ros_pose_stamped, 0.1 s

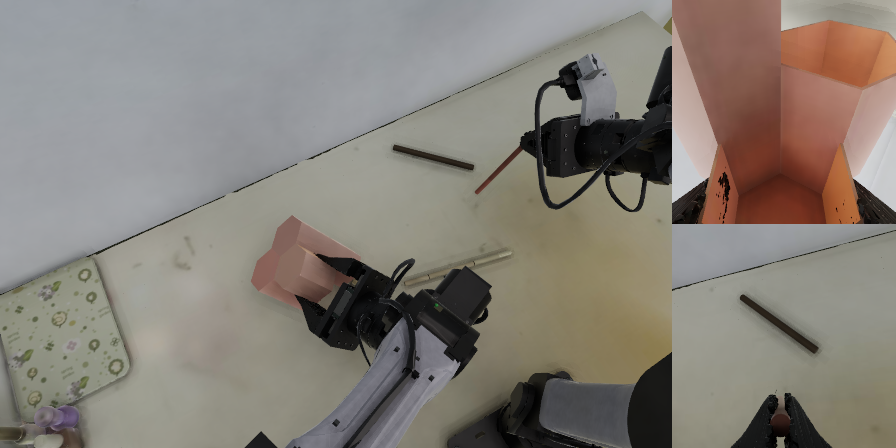R 305 -400 168, 68 15 -72, -10 -95 -29, 6. L 288 -65 107, 86 35 -37, -47 81 -34, 54. Camera 104 -2 700, 37 -19 -91, -46 -89 0
right_pose: {position: {x: 0.3045, y: -0.4004, z: 0.1683}, orientation: {x: -0.923, y: 0.098, z: -0.353, w: 0.119}}
right_gripper: {position: 0.0065}
left_pose: {position: {x: 0.2881, y: -0.0648, z: 0.1072}, orientation: {x: -0.306, y: 0.770, z: 0.001, w: 0.560}}
left_gripper: {position: 0.0542}

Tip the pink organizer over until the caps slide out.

right_pose: {position: {x: 0.3045, y: -0.4004, z: 0.1685}, orientation: {x: -0.923, y: 0.098, z: -0.354, w: 0.119}}
right_gripper: {position: 0.0000}
left_pose: {position: {x: 0.2855, y: -0.0621, z: 0.1114}, orientation: {x: -0.291, y: 0.756, z: 0.022, w: 0.586}}
left_gripper: {position: 0.0417}
